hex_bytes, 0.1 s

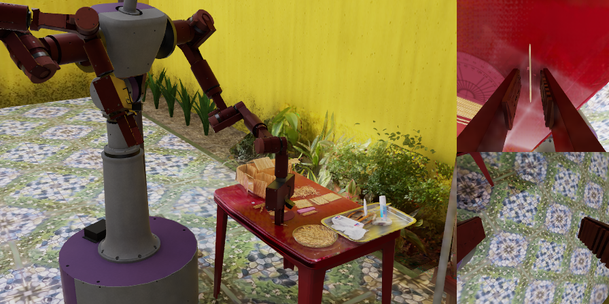R -234 404 1195, 39 88 -27, 0 -29 -96, 92. L 185 866 1644, 0 100 0, -48 0 -88, 18. Base. Camera 881, 0 34 94, 100 0 0

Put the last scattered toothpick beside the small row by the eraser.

8008008008008008000008027F8818800800800CBC800800800
